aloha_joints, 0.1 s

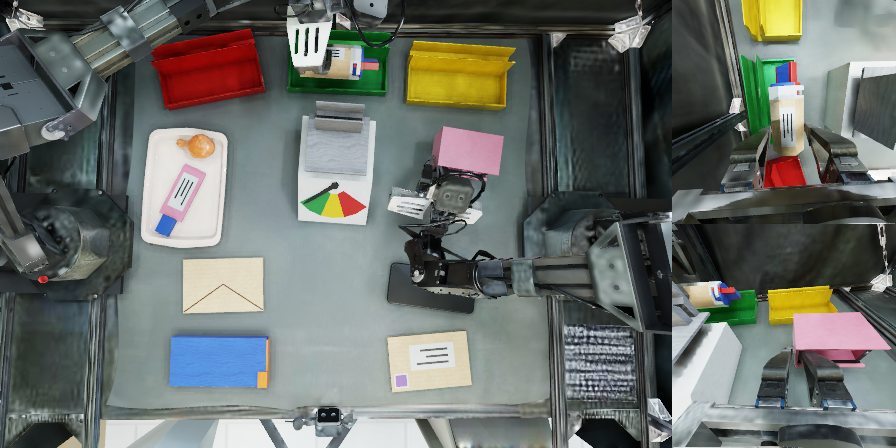R joints 10 23 38 -65 81 154, 149 -192 58, 93 -15 -34, -16 -99 0, 4. L joints 39 36 -29 -10 72 41, 324 12 101, -2 -24 -97, -100 4 1, 51. Camera -10 -1 705, 7 -2 -100, 0 -100 2
[0.688, 0.629, -0.507, -0.175, 1.264, 0.724, 0.77, 0.171, 0.398, 0.668, -1.127, 1.405, 2.684, 0.07]

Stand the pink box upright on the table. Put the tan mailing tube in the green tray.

[0.694, 0.622, -0.511, -0.175, 1.264, 0.726, 0.61, 0.171, 0.398, 0.668, -1.127, 1.405, 2.684, 0.00]
